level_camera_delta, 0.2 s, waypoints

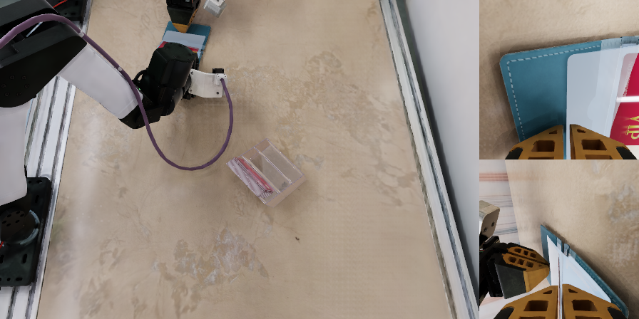R -101 718 596, 21 44 87, -11 90 -42, 0. L -126 737 707, -10 90 -41, -21 -43 -88, 0. Camera 753, 1 90 44, 100 -1 0

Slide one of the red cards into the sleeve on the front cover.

R502497509504500499500 L500500500
